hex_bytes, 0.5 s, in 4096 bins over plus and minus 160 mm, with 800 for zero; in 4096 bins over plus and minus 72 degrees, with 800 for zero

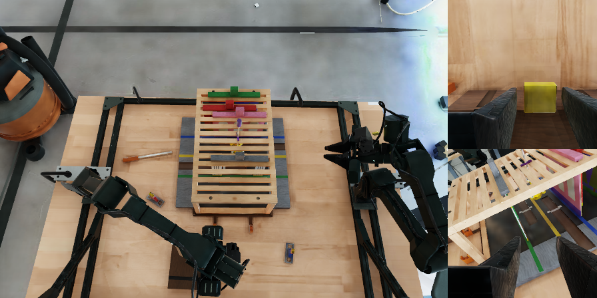R 310 833 363, -91 37 19, 32 31 90, 30. L -28 989 70, 12 99 -1, -4 0 -100, 36. Camera 1047, 0 91 41, 100 0 0

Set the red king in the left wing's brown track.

8008008008008008009FB7E67F37B37FC7FA81A8CE
